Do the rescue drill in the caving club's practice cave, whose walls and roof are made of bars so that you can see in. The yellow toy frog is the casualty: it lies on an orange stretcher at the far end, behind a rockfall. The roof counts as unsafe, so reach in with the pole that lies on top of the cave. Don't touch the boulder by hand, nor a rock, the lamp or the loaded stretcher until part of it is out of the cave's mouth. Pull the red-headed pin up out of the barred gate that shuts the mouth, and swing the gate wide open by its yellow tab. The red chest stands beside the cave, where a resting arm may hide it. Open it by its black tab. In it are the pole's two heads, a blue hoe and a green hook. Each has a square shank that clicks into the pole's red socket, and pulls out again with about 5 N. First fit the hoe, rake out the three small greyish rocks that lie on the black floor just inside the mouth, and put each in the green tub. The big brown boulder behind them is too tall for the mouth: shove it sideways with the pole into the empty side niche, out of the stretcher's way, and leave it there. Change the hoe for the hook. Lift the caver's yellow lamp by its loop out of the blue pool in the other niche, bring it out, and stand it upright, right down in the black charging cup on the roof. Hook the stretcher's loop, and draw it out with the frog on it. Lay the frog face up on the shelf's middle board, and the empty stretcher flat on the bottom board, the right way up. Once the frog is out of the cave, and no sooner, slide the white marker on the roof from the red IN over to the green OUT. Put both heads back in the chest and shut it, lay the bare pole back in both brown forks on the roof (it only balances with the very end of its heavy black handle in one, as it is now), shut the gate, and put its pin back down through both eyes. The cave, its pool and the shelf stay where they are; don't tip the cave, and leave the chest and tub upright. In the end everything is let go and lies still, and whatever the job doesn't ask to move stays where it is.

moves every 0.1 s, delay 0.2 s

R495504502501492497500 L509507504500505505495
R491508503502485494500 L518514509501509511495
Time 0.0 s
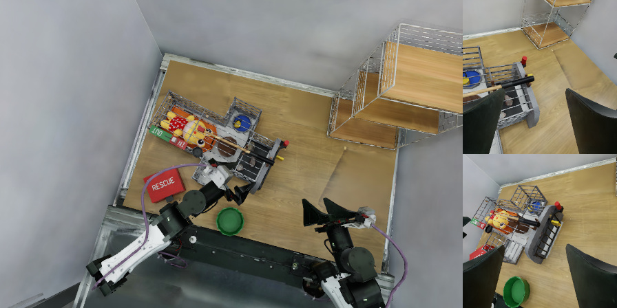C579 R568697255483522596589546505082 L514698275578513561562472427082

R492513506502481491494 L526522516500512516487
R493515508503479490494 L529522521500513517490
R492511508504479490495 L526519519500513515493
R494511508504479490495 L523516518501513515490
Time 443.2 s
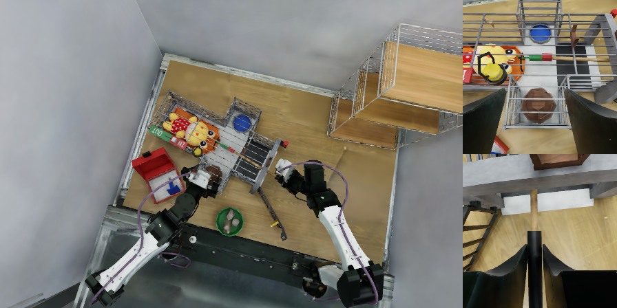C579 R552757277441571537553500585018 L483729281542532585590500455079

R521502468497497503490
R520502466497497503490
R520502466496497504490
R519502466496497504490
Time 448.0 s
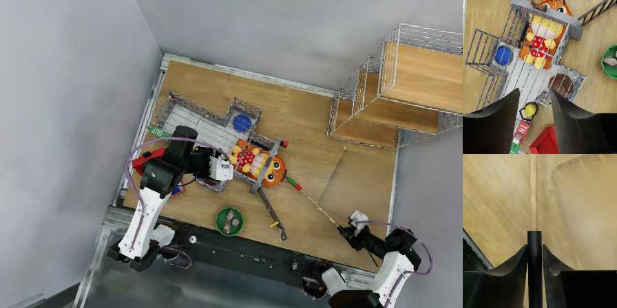C579 R611759227452577542574510566018 L492704285572568514495524403041

R490497474493501513490 L500503490495502498500
R487495479495499512490 L501503490495502498500
R487494484496498510490 L501503489494502498500
R485495486497498509490 L500503490495502499500
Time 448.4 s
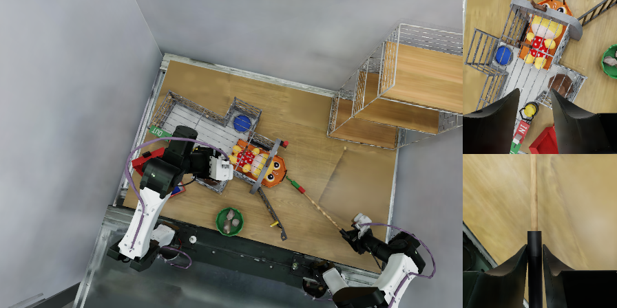C579 R614760223452577541576513564018 L492704285572568514495524403041

R486496487497499509490 L500503490495502499500
R487497488497500509490 L499503491495502499500
R488498489497500509490 L500503491495502499500
R489498489497500508490 L499503492496502499500
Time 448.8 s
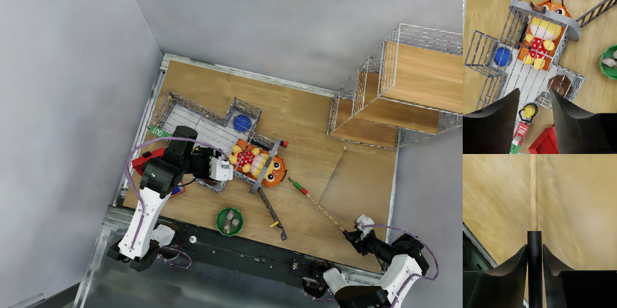C579 R617760222453578542576511565018 L492704285572568513495524403041

R488498490498500508490 L499503492496501500500
R486497490498500508490 L499503493496501500500
R484497490498500509490 L499503493496501500500
R483497491497500509490 L499503493496501500500
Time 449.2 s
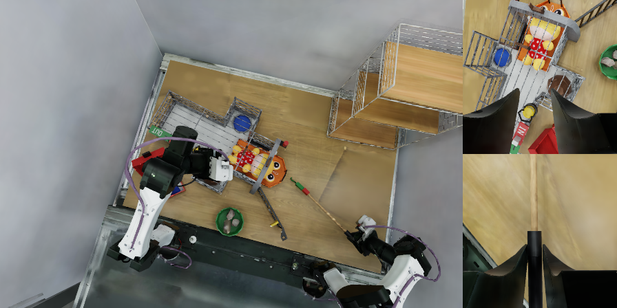C579 R618760222454578542576510564018 L492704285572568512494524403041

R483497491497500509490 L499503493496501500500
R483497491497500509490 L499503493496501500500
R482497491497500510490 L499503493496501500500
R482497491497500510490 L499503493496501500500
R482497491497500510490 L499503493496501499500
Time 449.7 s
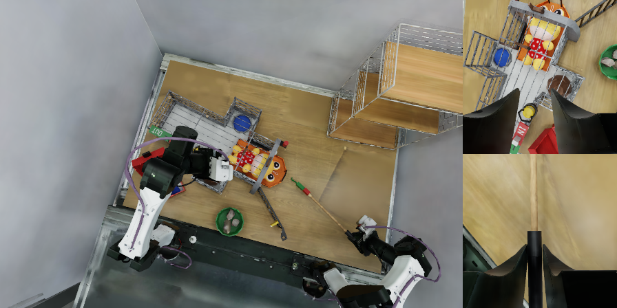C579 R619760222454578542576509564018 L492704284572568512494523403041

R482497491497500510490 L500502495497501499500
R482497491497500509490 L500501497
R482497491497500509490 L500501498
R482496491497500509490
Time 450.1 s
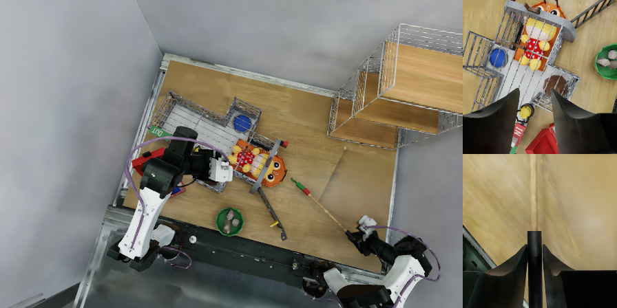C579 R619760222454578542576510564018 L492704283573568510494521402041

R482496491497500509490
R482496491497500509490
R482496491497500509490
R482496491497500509490
R482497491497500509490
R484497493497500508490
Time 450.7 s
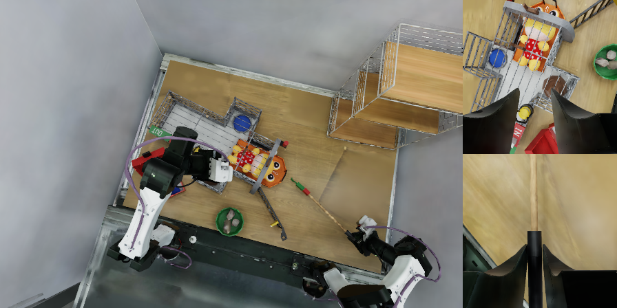C579 R619760222454578542576510565018 L492704283573568509493521402041

R486498494498500507490 L499502500
R488499496498500506490 L499502500
R489499496498500505490
R490499496498500505490 L499502500
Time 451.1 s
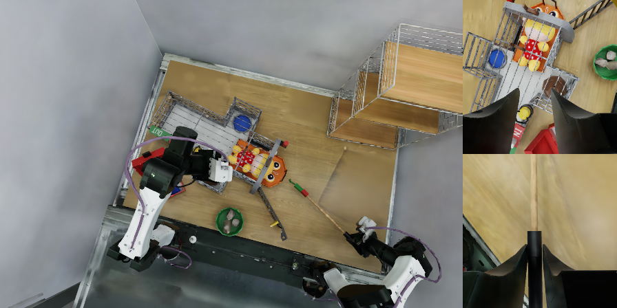C579 R617760221451577541575513565018 L492704283573568509493520402041

R490499497498500505490
R490499497498500505490
R490499497499500505490
R490499497499500505490
R490499497498500505490
R490499497498501505490
R490499497498501505490
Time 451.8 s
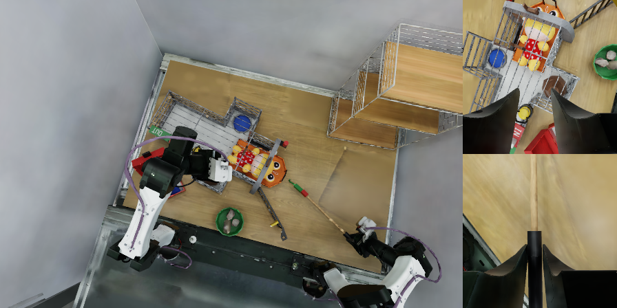C579 R617760221451577541575513565018 L492704283573568509493520402041

R490499497498501505490
R490499497498501505490
R490499497498501505490
R491500497498501505490
R492500497499500504490
R494500498499500503490
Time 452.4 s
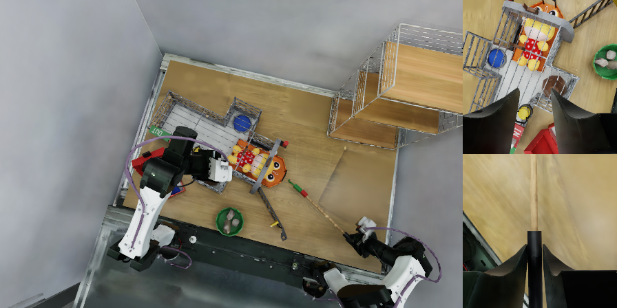C579 R617760220450577540575514565018 L492704283573568509493520402041

R495501499
R496501499
R496501499
R496501499
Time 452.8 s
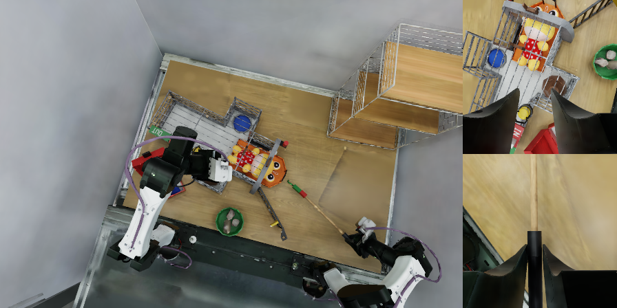C579 R616759220449576540574516565018 L492704283573568509493520402041

R493494502503501502490
R490486504505502502490
R489478506508504501490
R489471508511505499490
R497466515515506494490
R505463521518508490490
R503458527520506488490
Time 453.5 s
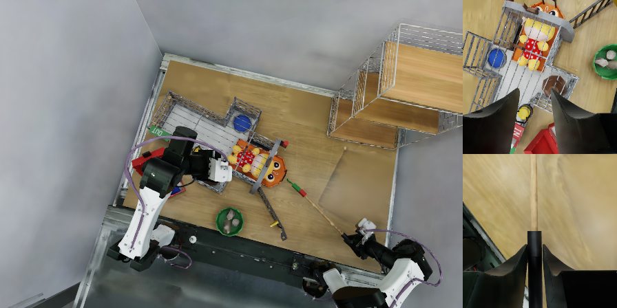C579 R613756220449575543575515564018 L492704283573568509493520402041

R498455530522504487490
R494459527520502489490
R489460530522500489490
R487460533523499489490
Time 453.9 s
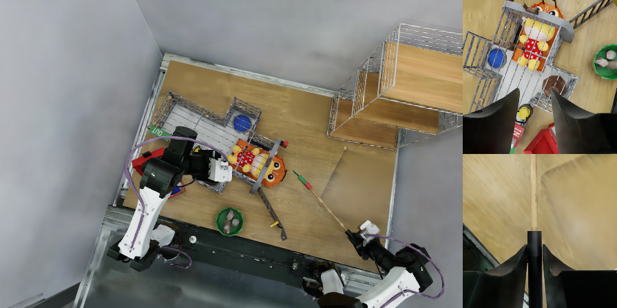C579 R613746224460573555579498561018 L492704283573568509493520402041

R490464532522499489490
R489466534525497488490
R490470535527496488490
R489477537529493487490
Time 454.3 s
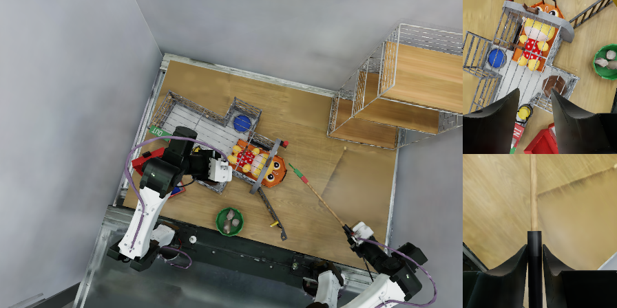C579 R607736230466568565576479561018 L492704283573568509493520402041

R489482537531491487490
R493484537532490485490
R497483538533490484490
R498480539533490482490
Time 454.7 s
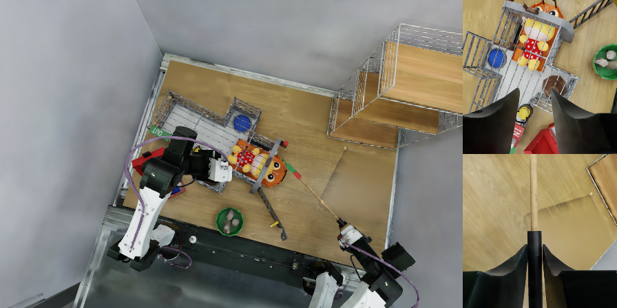C579 R600734235468558575569460560018 L492704283573568509493520402041

R499476539534490481490
R498473538533490481490
R498470536532491482490
R498468535531492483490
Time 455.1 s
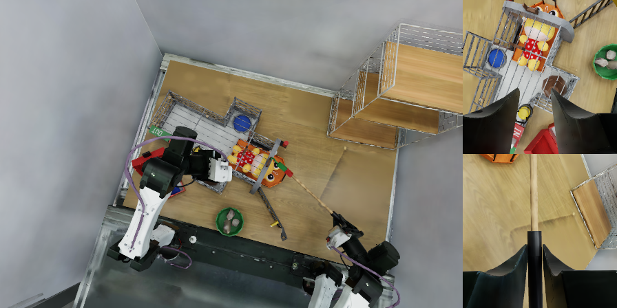C579 R597736241467547582560444557018 L492704283573568509493520402041

R498467533531493483490
R498465532532494483490
R498463531532495482490
R498461530532496482490
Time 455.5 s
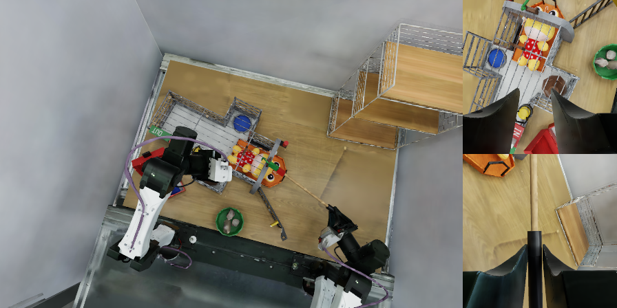C579 R593736248462533586548427549018 L492704283573568509493520402041

R497459530533496483490
R497458528533497484490
R497458527532497485490
R496456526532498485490
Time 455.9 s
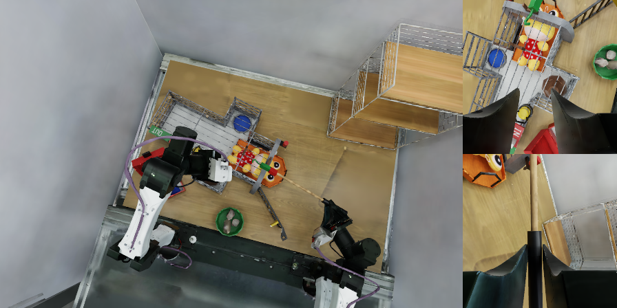C579 R589735254456523587537416540018 L492704283573568509493520402041

R495452524533498485490
R494451523534498485490
R493450521535498485490
R493448520536498485490
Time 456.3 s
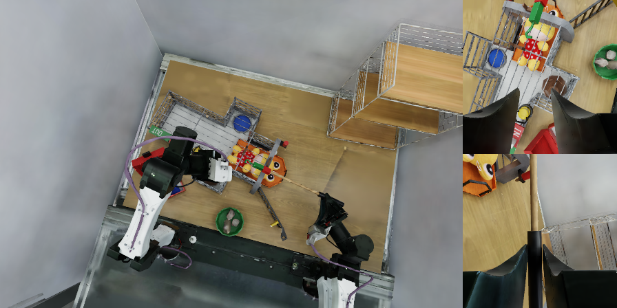C579 R586734259452516586530410533018 L492704283573568509493520402041

R491446518537498485490
R490443517538497485490
R489441516539497485490
R487436516541497485490
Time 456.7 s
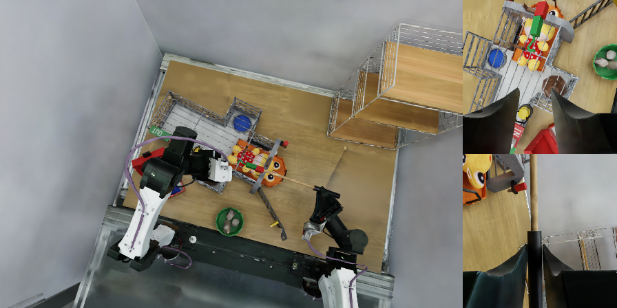C579 R581733265446508584521405522018 L492704283573568509493520402041

R485433515542497485490
R481429516544495484490
R488429511540498487490
R486426513542497487490
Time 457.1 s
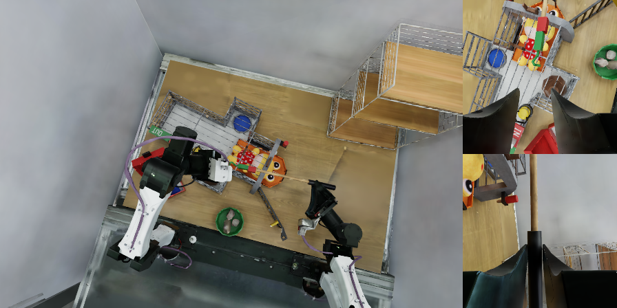C579 R576731270440501580511401510018 L492704283573568509493520402041

R484442514533496490490 L505501502501499500500
R481459519525494491490 L509501504
R483473518517494493490 L512501506502498500500
R489471512517497495490 L510499508503497500500
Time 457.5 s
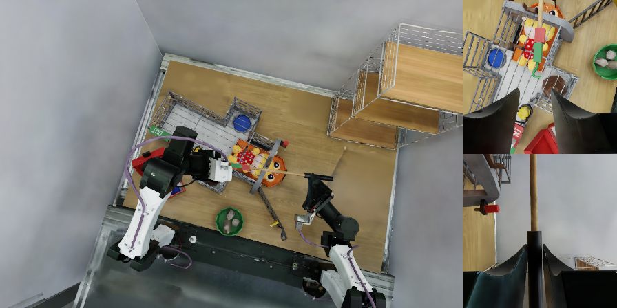C579 R571726276434495575503400496018 L492705283573568509493520402041

R494465506518499496490 L514502507502497500500
R497463502519501497490 L517505506502497500500
R499461500519501498490 L519506504
R500461501519501498490 L515503505
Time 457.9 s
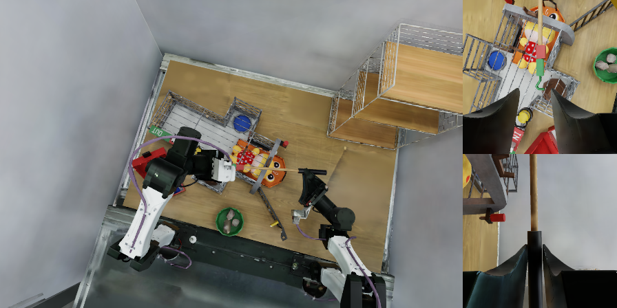C579 R568729280430498572500400497018 L494705283573567509494520402041

R500461501518502498490 L512500506503498500500
R501461501519502498490 L510498506503498500500
R501460501519502498490 L512500504
R501460501519502498490 L512501503
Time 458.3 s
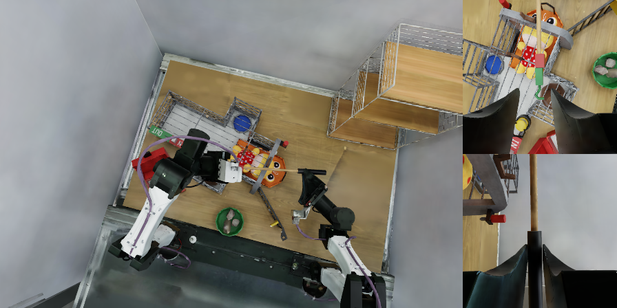C579 R567729280430498571500400497018 L499707282573568508493519402041

R501460501519502498490 L512502504501499501500
R501460501519502498490 L512503504
R501460501519502498490 L510502506
R501460501518502498490 L508502507
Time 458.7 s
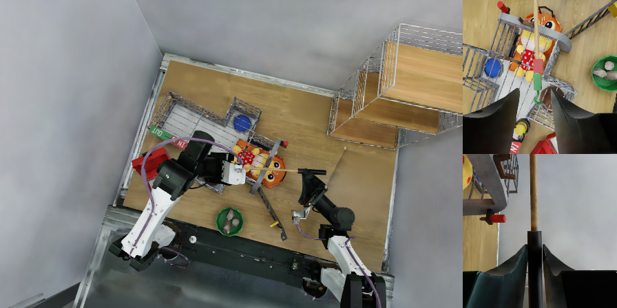C579 R567729280430498571500400497018 L501707281573568507492519402041

R500461500518502499490 L506502509
R500466499516501499490 L505502509502498500500
R501470498515502499490 L505502509
R502472498513502499490 L505502508
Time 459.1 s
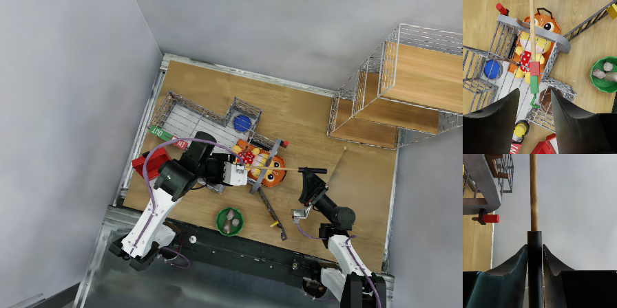C579 R567726281429496571499400493018 L502707280573568507492519402041

R502473498513502499490 L505502508
R502473498513502500490 L505502507
R502473498513502500490 L504502507
R502473498513502500490 L504502507
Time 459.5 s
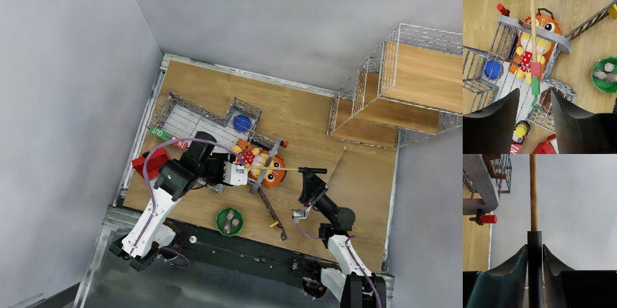C579 R567726281429495571499400492018 L503707281573567507492519402041

R502474498512502500490 L504502507
R502475498512502500490 L504502507
R502475498512502500490 L504502507
R502475498512502500490 L504502507
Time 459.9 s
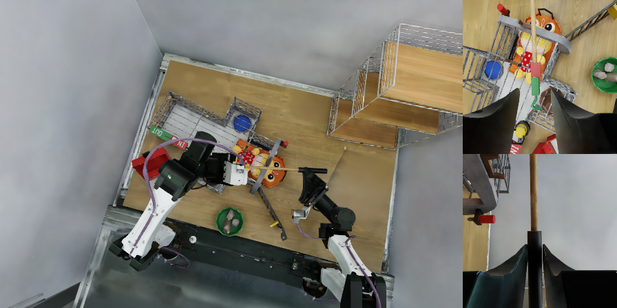C579 R567725280429495570499400491018 L503707281573567507492519402041

R502475498512502500490 L504502506
R502475498512502500490 L503503505
R502475498512502500490 L503503503
R502477498511502500490 L501502502
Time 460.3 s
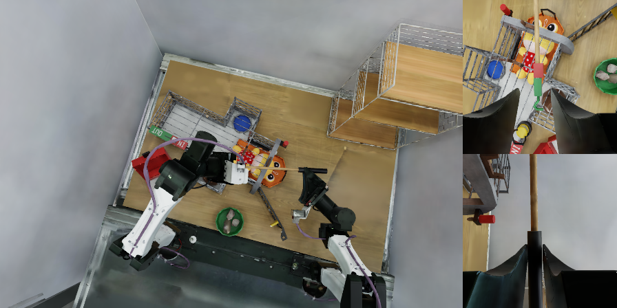C579 R567725280429494570499400491018 L503707282573567509493520402041

R502480499509502500490
R502484499507502500490
R501486499506501500490
R501486499506501500490
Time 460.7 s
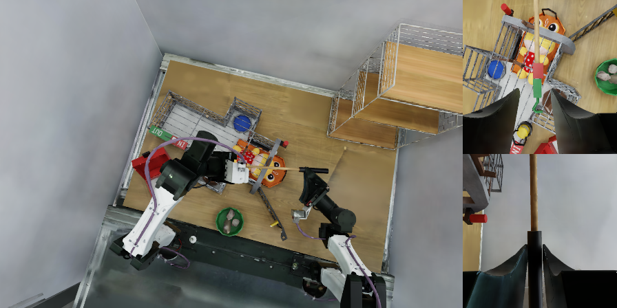C579 R567723280430491571498401486018 L503708282573567509493521402041

R501487499506501500490
R501487499506501500490
R501487499506501500490
R501488499505501500490
R501488499505501500490
R501488499505501500490
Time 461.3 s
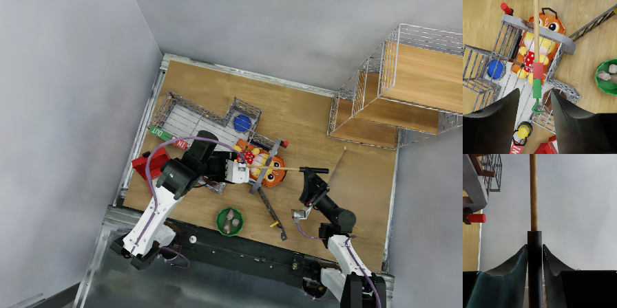C579 R567722280430491571498401485018 L504708282573568509493520402041

R501488499505501500490
R501488499505501500490
R501488499505501500490
R501489499505501500490
R501490499504501500490
R501492499503501500490
R500495499
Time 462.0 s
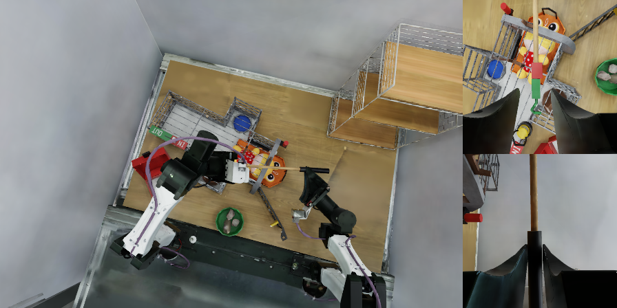C579 R567721280430489571498401483018 L504708282573568509493520402041

R500496500
R500497500
R501497500
R501497500
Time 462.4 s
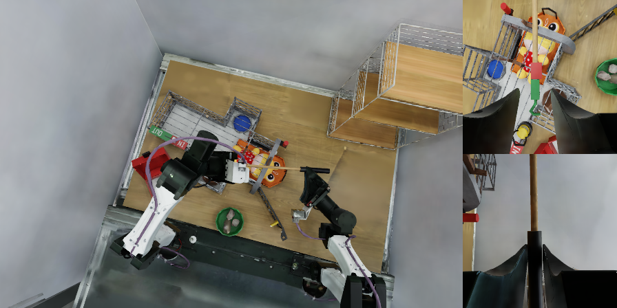C579 R567720280430488571498402482018 L504708282573568509493520402041

R501498500
R501498500 L501501502
R501498500 L502503504501500499500
R501498500 L501509505
R501498500 L500514506
R501498500 L499515505
R501498500 L498512505501500499500
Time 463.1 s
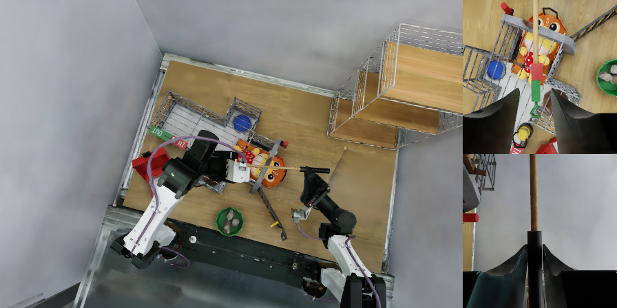C579 R567720280430488571498402482018 L504710283573568509493520402041

L498508504
L498505504502500498500
L498503504503500498500
L498502504503500497500
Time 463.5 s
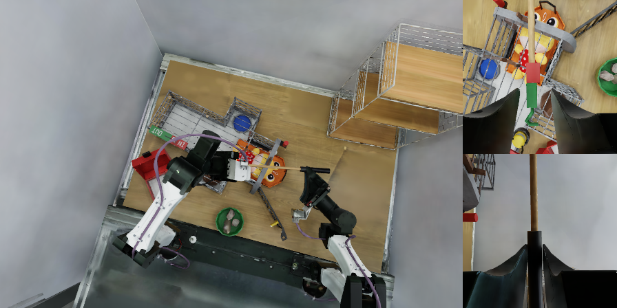C579 R567720280430488571498402481018 L504717284572569507493517402041

L497499503503501497500
L497498502503500498500
L497497501503501498500
L497500500
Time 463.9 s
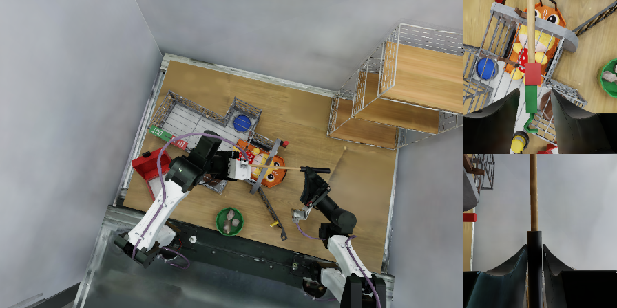C579 R567719280430488571498402481018 L504720285571570507494517402041

L497500500
L497497500502501498500
L497493500503501498500
L497492500503501498500
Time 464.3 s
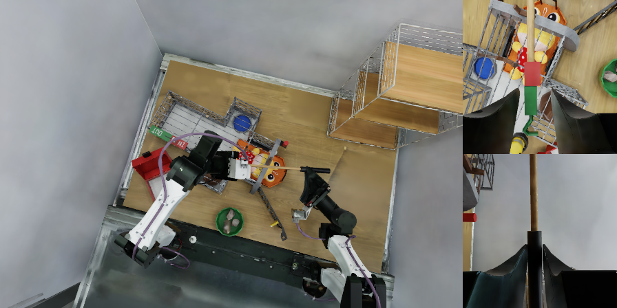C579 R567719280430488571498402481018 L504722285571570507494516402041

L497492500503501498500
L497492500503501498500
L497492500503501498500
L497492500503501498500
L497493500503501498500
L498494500
L500497499
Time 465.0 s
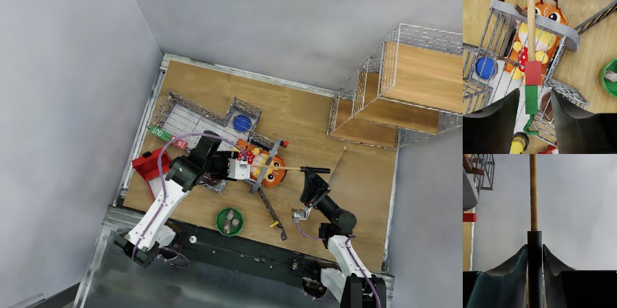C579 R567719280430488571498402481018 L504722285571570507494517402041

hold
hold
hold
L501500499499500499460
L501500499499500499460
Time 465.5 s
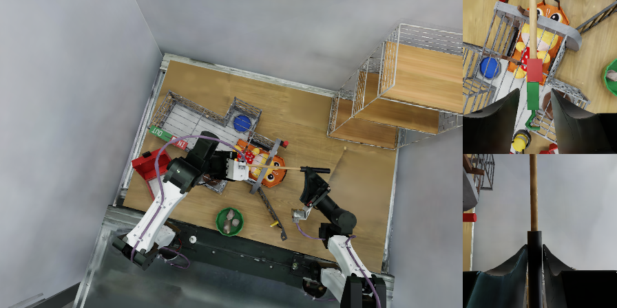C579 R567719280430488571498402481018 L503720285572569509494520402041

L501500499499500499472
L501501498499500499486
L501501498499500499486
L501501498499500499486
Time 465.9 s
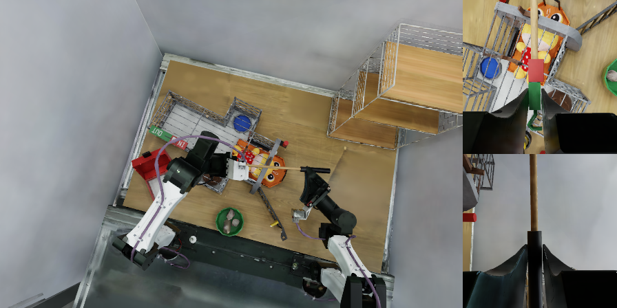C579 R567719280430488571498402481018 L504720285572569509494520402014

L501500498
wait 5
R506500502500503501490 L492506498497498504490
R512500505500506501490 L483511497496496508490
R517499507500509501490 L479511499496495509490
R522499509500512502490 L474512501497494510490
R524499510500512502490 L470513502497493510490
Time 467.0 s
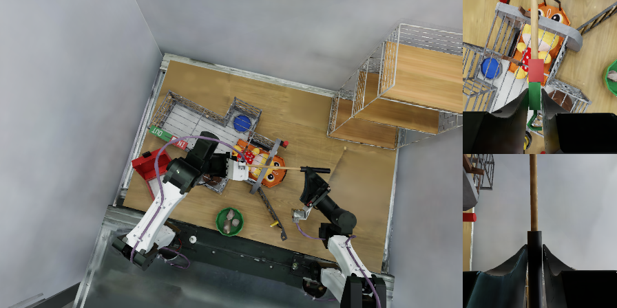C579 R567719280430488571498402481018 L504720285572568510494521402014

R526499510500513502490 L466514502497493512490
R518500507499509502490 L471510501498495509490
R511501505499506501490 L474506502499497506490
R510502504499505501490 L475506502499497506490
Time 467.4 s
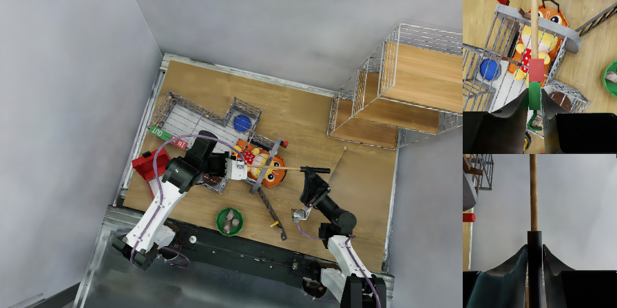C579 R567719280430487571498402480018 L503720285574567508494519402014

R506502502499503501490 L476504501500498505490
R504502501499501500490 L477503500500498504490
R503503500499500500490 L477503501501498504490
R504503501 L476503501501498505490
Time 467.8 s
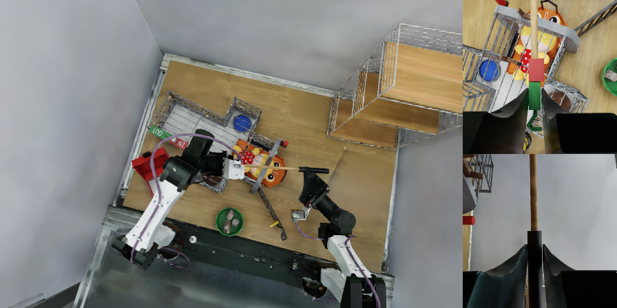C579 R566719280429487570498402480018 L502719285575565506492519402014

R506504502 L475504501500497506490
R508504503498503501490 L474505502500496506490
R509504503498504501490 L472506502500496507490
R511504504498505501490 L471506502500495507490
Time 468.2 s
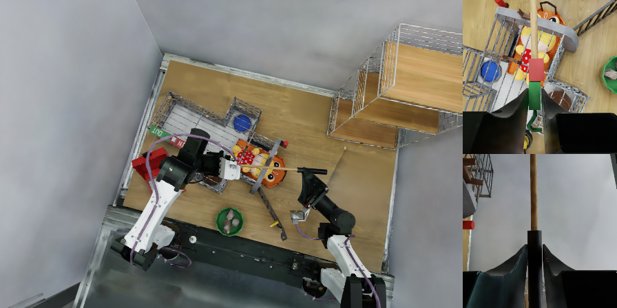C579 R564718279427487567498402479018 L500719285577563505491519402014

R512504504498505501490 L472507502500495508490
R514505505498506501490 L474507502500495508490
R515505506498507501490 L476508502500494509490
R516505506498507501490 L477508502500494509490
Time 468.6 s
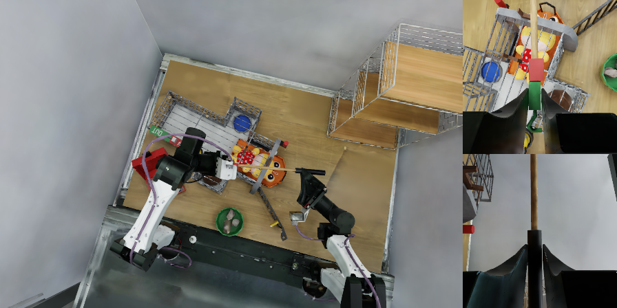C579 R563718278425487565498402479018 L499718285578562504490520403014

R516505506498507501490 L477509502499494510490
R516505507497508501490 L477509502499494510490
R516506507497508501490 L477509502499493510490
R516506507497508501490 L477509503499493509490
R516506507497508501490 L477509503499493509490
R516506507497508501490 L477509502499493509490
R516506507497508501490 L477509503499493510490
R516506507497508501490 L477510503499493510490
R516506507497508501490 L477510503499493510490
R516506507497508501490 L477510503499493510490
R522506510497511502490 L480512503499492512490
R528505512497514503490 L482515503498490514490
R534505514497517503490 L483517503498489516490
R537504516497519503490 L484519503497488518490
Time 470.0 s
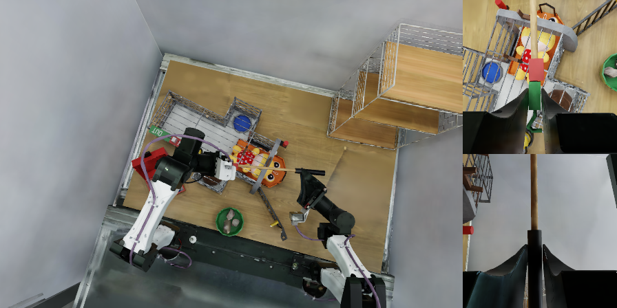C579 R562718278425487565498402478018 L499718285579562504489520403014

R538504516498520504490 L483520502497488518490
R539503516498520504490 L482520502496488517490
R540502516498521504490 L481520501495489516490
R536502514499519504490 L482519498494491515490
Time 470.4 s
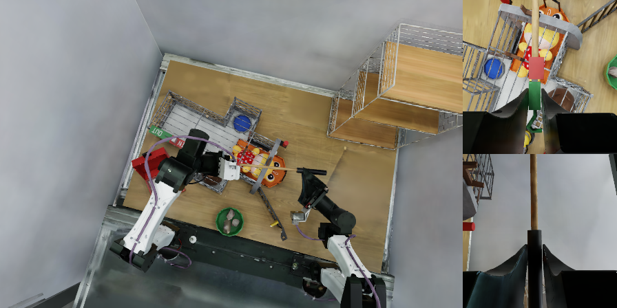C579 R564718279426487566498402479018 L500718286576565508492522403014

R526502510499514503490 L485516498495493513490
R515503505498509503490 L489513499497495511490
R511504503498506502490 L491511500498496509490
R510505503498505502490 L492510500498496508490
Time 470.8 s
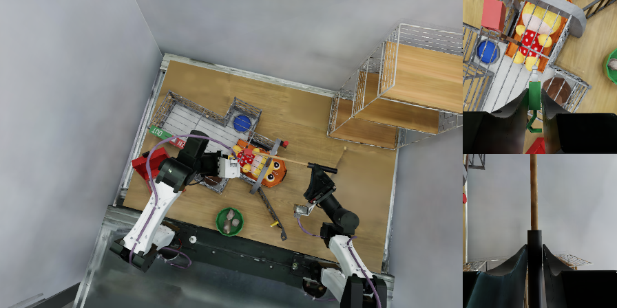C579 R573717283439486578496402479018 L495722286568572512498519402014

R507505501498503501490 L493509500498497507490
R506505501498502501490 L494508500498497506490
R504505500 L494508500498498506490
R504505500 L495508500498498506490
